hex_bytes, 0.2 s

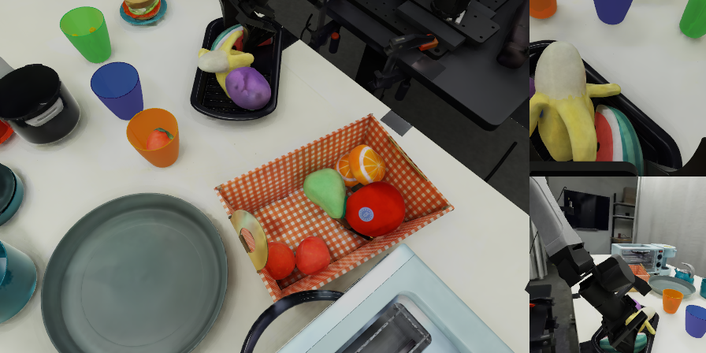R -45 533 574, -59 74 -32, -59 -12 80, 57. Camera 556, 1 89 46, 100 -1 0

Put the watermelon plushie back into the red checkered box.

7FC8037F98008008008B9
